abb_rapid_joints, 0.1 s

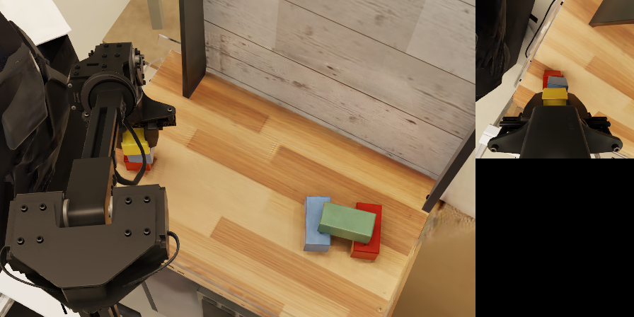R joints 32 11 22 2 57 0, 256 168 83, -2 -1 -100, 52 -85 0, 29. Camera -15 -110 870, 35 19 -92, 47 -88 0
MoveAbsJ [32.1,11.3,21.8,1.5,57.3,0.0], vmax, fine, tool0;
g_MoveTo 29.3;

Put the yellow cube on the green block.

MoveAbsJ [26.9,6.5,23.2,1.6,59.6,-2.9], vmax, fine, tool0;
g_MoveTo 17.7;
